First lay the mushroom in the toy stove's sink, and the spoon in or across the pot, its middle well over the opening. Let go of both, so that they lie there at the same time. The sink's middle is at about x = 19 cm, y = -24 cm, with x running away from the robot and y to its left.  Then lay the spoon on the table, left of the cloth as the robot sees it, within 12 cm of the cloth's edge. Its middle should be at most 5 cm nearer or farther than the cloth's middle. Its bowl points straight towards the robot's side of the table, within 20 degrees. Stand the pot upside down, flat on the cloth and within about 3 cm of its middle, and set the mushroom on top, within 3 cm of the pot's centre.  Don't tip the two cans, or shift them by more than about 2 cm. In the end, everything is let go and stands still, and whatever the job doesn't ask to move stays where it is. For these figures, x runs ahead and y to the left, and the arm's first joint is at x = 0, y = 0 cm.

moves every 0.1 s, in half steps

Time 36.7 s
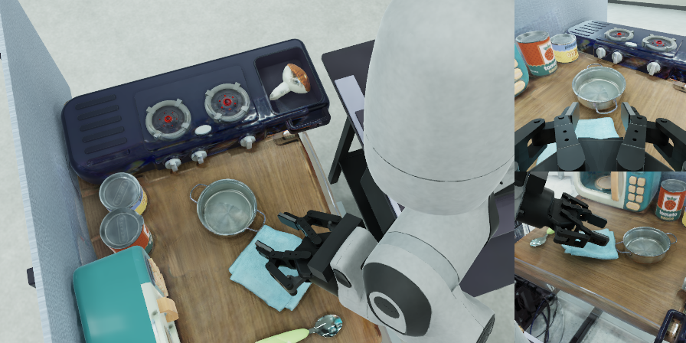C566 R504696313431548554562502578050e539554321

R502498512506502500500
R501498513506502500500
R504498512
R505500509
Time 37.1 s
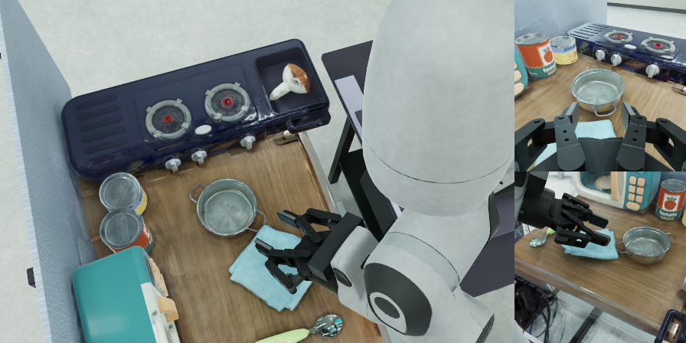C566 R504696313431547555562501578050e538554321

R504500506
R502500505
R503498503
hold
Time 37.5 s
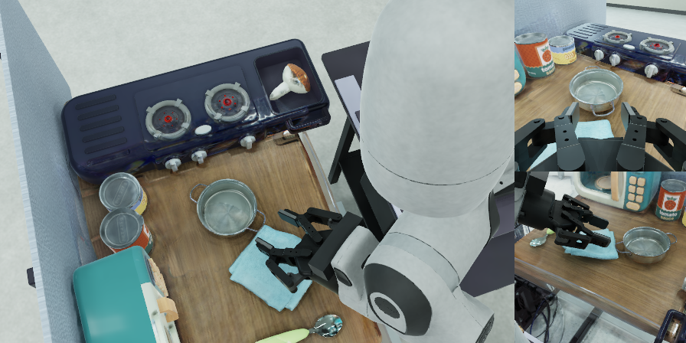C566 R504696314431547555563500578050e538554321

hold
hold
hold
hold
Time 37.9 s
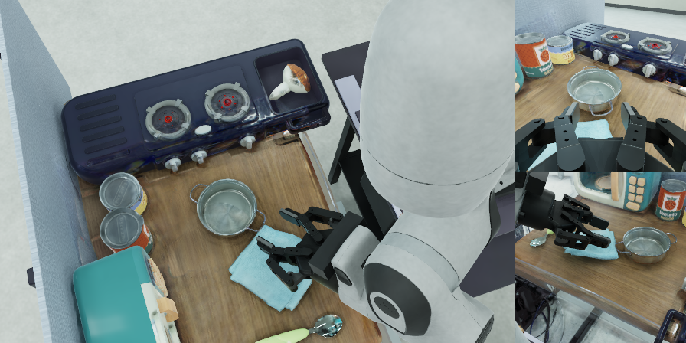C566 R505696314432547556563500577050e538554321

hold
hold
R496504499
R496510500
R493524506500496500500
